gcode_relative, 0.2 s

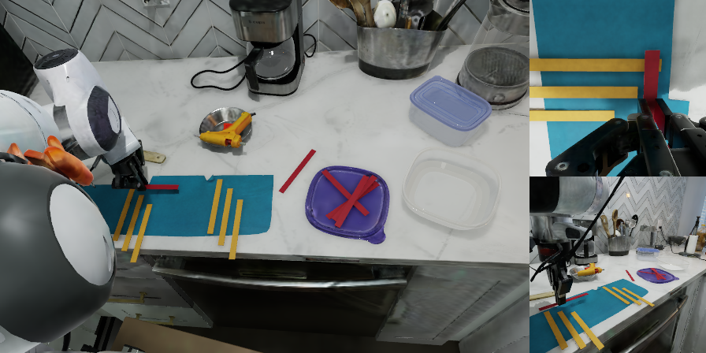R 388 288 37, -2 0 -100, 98 19 -2, 11. Camera 27 -191 702, 53 25 -81, 26 -96 -12

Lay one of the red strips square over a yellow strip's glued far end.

G91 G1 X0.3 Y-2.0 Z-5.5 A0.2 B-0.1 C-0.1 S0.0
